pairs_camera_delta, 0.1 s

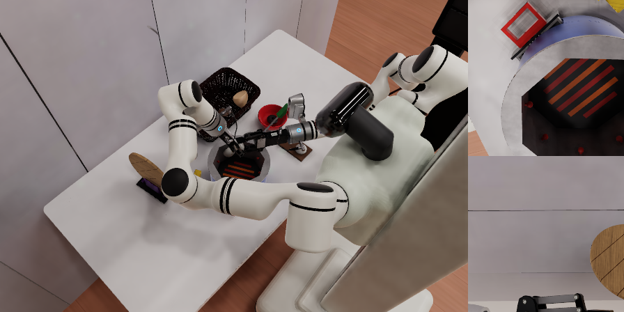R 22 -34 1171, -98 19 -11, 1 53 85, 40. L 6 -31 1158, 37 32 87, -47 -75 47, 52. Camera 1202, 0 -53 -85

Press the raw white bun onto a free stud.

R: grip=-40 | L: position x=+2 y=+2 z=+6 rotation rx=+0.1 ry=+0.0 rz=+0.2 grip=+1
